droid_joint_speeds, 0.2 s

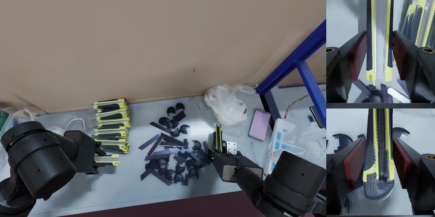R joints -40 65 57 -101 35 104 71, 527 -177 74, 41 -5 -91, -12 -99 0, 33. L joints 28 95 -82 -74 -24 125 -138, 497 234 88, 0 0 -100, 100 1 0, 30. Camera 435 17 723, 36 0 -93, -2 -100 -1

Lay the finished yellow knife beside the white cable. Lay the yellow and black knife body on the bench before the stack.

[-0.63, -0.77, 0.20, -1.00, 0.42, -0.14, 0.06, 0.75, 0.65, 0.21, 0.10, -1.02, 0.12, 0.35, -0.21, 0.77]
